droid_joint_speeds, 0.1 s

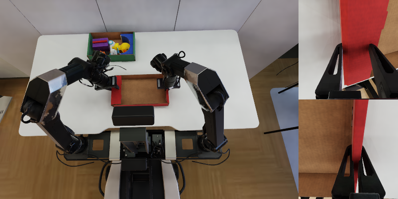R joints 37 120 -82 52 1 34, 267 -130 29, 0 0 -100, 3 -100 0, 9. L joints -28 108 -69 40 -16 -32, 262 136 57, 3 -33 -94, 2 -94 34, 37. Camera -48 -36 820, 31 0 -95, -1 -100 0

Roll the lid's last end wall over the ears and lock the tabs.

[0.00, 0.00, 0.00, 0.00, 0.00, 0.00, 1.00, -0.30, 0.32, -0.61, 0.65, 0.57, -0.23, 0.62]
